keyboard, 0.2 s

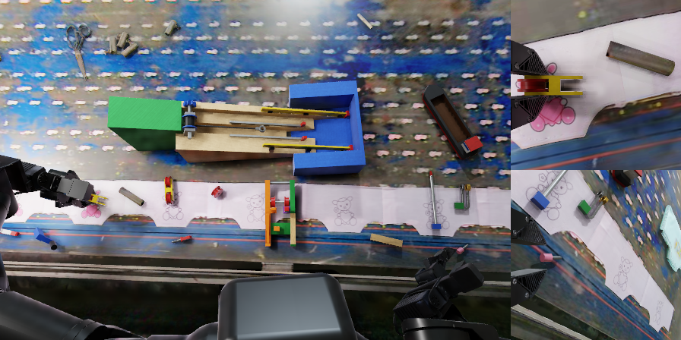R 452 1053 14, 64 64 42, 55 0 -83, 29. L -577 1084 196, 9 100 -4, -25 -2 -97, 23. Camera 1102, -7 97 24, 100 7 0

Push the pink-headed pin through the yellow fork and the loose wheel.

R> d13 f17 w8 x1 L> r18 s2 x14
